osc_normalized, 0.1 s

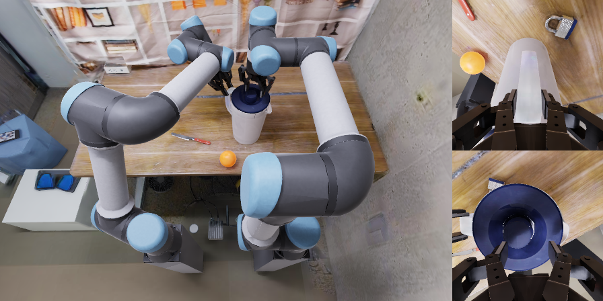R 495 -123 325, -1 0 -100, -52 -85 0, 54. L 579 -20 247, -33 -45 -83, 82 -57 -2, 31. Camera -156 -15 1011, 49 1 -87, -2 -100 -2

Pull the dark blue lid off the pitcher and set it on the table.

[0.023, 0.020, -0.003, 0.000, -0.001, 0.009, -0.27, -0.010, 0.010, -0.003, -0.001, 0.003, 0.025, 1.00]
